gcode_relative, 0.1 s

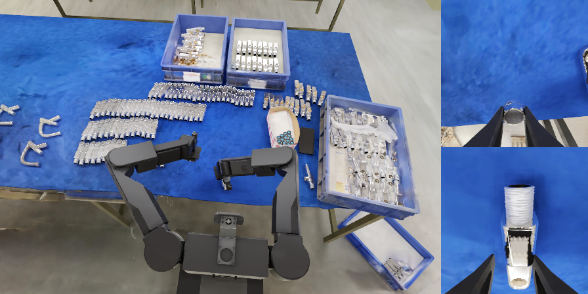R 428 26 27, 10 2 -99, -30 95 -1, 41. L 463 197 125, 0 0 -100, -15 -99 0, 22. Camera -111 19 1220, 52 3 -86, 7 -100 1

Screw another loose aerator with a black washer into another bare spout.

T1 G91 G1 X-6.1 Y-2.4 Z1.3 A1.7 B-5.2 C-0.1 S42.3
T2 G91 G1 X0.9 Y-6.2 Z-2.1 A0.1 B0.4 C0.4 S11.0
